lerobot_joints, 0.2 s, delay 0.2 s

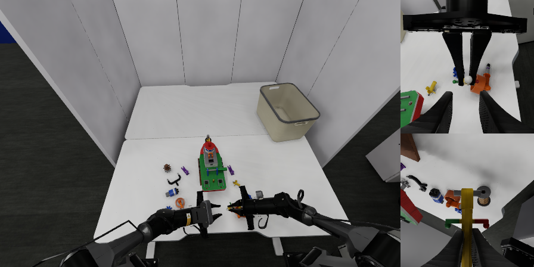R joints 30 80 -31 75 32 42, 202 -51 145, 20 73 -65, -91 -12 -41, 9. L joints -41 75 -26 68 -28 -26, 180 12 186, 27 -84 -48, -92 -8 -38, 26. Camera -45 70 929, 65 0 -76, -3 -100 -3
{"right_j1.pos": 30.5, "right_j2.pos": 80.4, "right_j3.pos": -31.4, "right_j4.pos": 75.5, "right_j5.pos": 31.7, "right_j6.pos": 42.3, "right_grip.pos": 9, "left_j1.pos": -41.3, "left_j2.pos": 74.9, "left_j3.pos": -26.4, "left_j4.pos": 68.4, "left_j5.pos": -28.5, "left_j6.pos": -26.3, "left_grip.pos": 26}

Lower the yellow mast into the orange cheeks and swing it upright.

{"right_j1.pos": 30.4, "right_j2.pos": 79.1, "right_j3.pos": -31.9, "right_j4.pos": 75.0, "right_j5.pos": 32.2, "right_j6.pos": 46.2, "right_grip.pos": 0, "left_j1.pos": -41.3, "left_j2.pos": 74.9, "left_j3.pos": -26.4, "left_j4.pos": 68.4, "left_j5.pos": -28.5, "left_j6.pos": -26.3, "left_grip.pos": 27}
